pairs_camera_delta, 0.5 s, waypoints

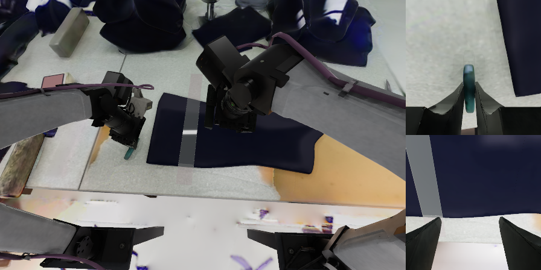R 60 -24 480, -4 5 100, 99 12 3, 71. L -235 32 590, 8 31 95, 93 32 -19, 12. Camera 568, -1 -44 -90

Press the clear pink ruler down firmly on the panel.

R: position x=+22 y=-10 z=-27 rotation rx=+3.8 ry=+6.2 rz=-3.8 grip=+16 | L: position x=-7 y=+17 z=+6 rotation rx=-2.3 ry=-1.3 rz=+0.7 grip=+24
